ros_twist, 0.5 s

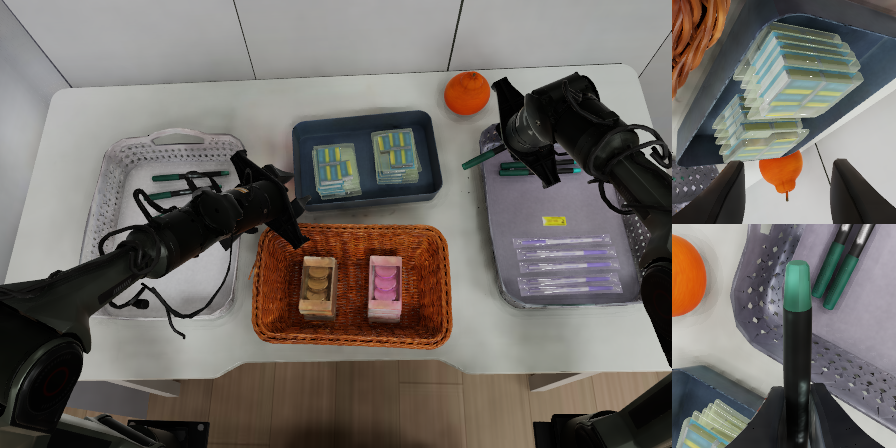R 424 -245 171, 38 -7 -92, -86 -39 -32, 9. L 371 98 146, 55 -40 -73, 78 55 29, 37. Camera -2 1 864, 40 4 -92, -3 -100 -6

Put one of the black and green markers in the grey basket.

right_twist: {linear: {x: 0.008, y: -0.095, z: -0.036}, angular: {x: 0.18, y: 0.11, z: -0.26}}
right_gripper: {position: 0.001}
left_twist: {linear: {x: 0.012, y: 0.104, z: -0.029}, angular: {x: 0.13, y: 0.17, z: -0.07}}
left_gripper: {position: 0.037}
